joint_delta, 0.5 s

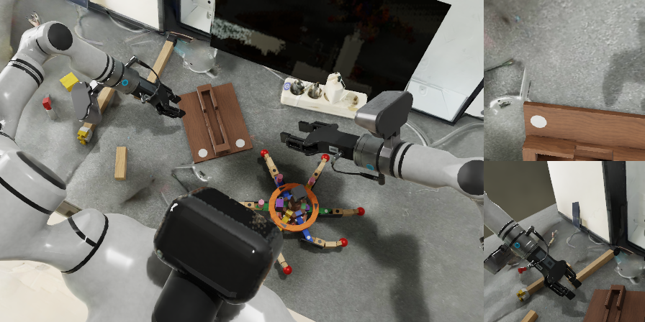R joints 47 81 -118 -81 116 54 -39, 364 33 268, 6 84 -54, 89 -29 -35, 45. L joints -11 -81 90 65 -89 -71 -126, 363 329 100, 35 -47 -81, 65 74 -16, 37. Camera 2 -65 1013, 32 19 -93, 51 -86 0

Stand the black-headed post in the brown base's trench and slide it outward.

R531585455515451370643501 L453518517465574565362501
